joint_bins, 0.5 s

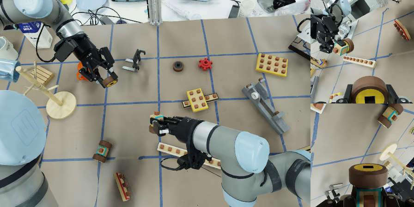R joints 102 -88 144 -193 -56 -165, 394 1 200, 46 67 -58, -37 74 56, 32. L joints -84 -128 -64 -132 60 -156, 537 160 220, -65 -57 -50, -22 77 -60, 52. Camera 177 -20 802, 42 4 -91, -2 -100 -5

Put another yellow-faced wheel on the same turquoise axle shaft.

128 128 128 128 128 128 2 97 128 132 127 134 226 34
